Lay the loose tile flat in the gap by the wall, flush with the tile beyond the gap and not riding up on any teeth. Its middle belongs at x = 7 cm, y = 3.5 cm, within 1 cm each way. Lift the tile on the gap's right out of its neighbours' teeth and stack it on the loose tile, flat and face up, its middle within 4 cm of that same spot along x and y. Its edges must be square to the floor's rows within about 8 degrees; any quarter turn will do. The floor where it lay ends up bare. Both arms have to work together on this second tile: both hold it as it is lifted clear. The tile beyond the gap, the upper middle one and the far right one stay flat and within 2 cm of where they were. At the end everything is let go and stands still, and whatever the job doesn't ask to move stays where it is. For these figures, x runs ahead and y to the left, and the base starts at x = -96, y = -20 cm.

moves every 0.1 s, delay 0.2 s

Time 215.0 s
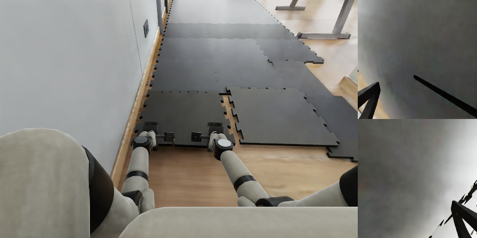C545 R541674391504576565504435575090e551603278 L467677392501580560496560420088e471602281

R497517483491499500500 L504503494
R496521480490499501500 L503505493498501499500
R496524478490499501500 L504507491
R495527475489499501500 L504508491497501500500
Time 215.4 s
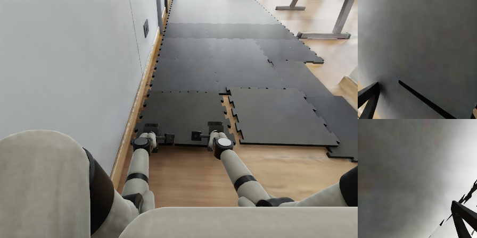C545 R541673391504577564504436577090e551603278 L467677391502580560496560420088e471602280

R495527475490499501500 L503507491
R495524477491499501500 L502505493
R495522478492499501500 L501504494
R495522479492499501500 L501503495
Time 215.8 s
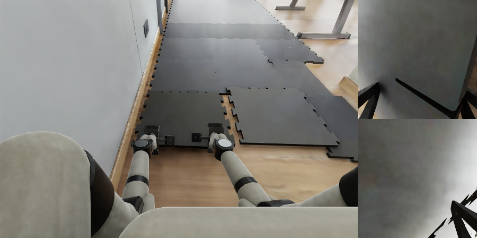C545 R541675389504578562504438578090e551604277 L468679389502581558496558419088e471603278

R495521477493499500500 L502501494
R495520475494499500500 L502499492502500500500
R496520476494500501500 L502499494
R496521476494500501500 L501501493
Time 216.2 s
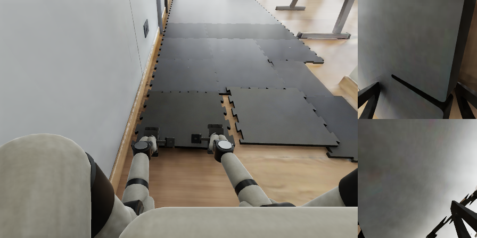C545 R541675388504578563504437577090e551605275 L468679387502581559496559419088e471604276

R496518477495500500500 L500498494502501500500
R496517479494499500500 L501498495
R496517483494499500500 L501500496
R496517485494499500500 L502500499
